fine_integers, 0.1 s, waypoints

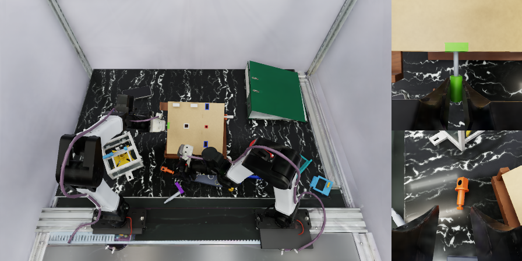R 182 97 49, 16 94 -30, 98 -19 -8, 44. L 367 180 97, 30 -72 -62, -89 3 -46, 15. Camera -178 10 968, 51 1 -86, 0 -100 -1
18152,9672,4876,-16049,-12506,-11039,4445,36706,18038,9746,16245,-20744,12222,1527

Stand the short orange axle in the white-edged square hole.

18874,9467,4598,-17010,-11461,-11350,4466,36781,17832,9813,16264,-20833,12079,0
